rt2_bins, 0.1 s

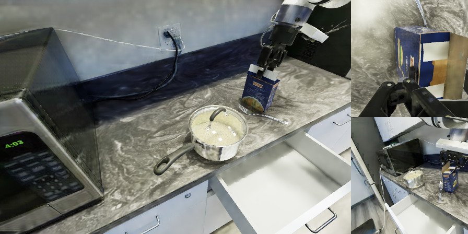R 695 -65 134, -5 35 -94, -15 92 35, 62. Camera 323 458 466, 69 -29 -67, -45 -89 -8

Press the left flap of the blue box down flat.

0 128 126 129 127 129 128 174
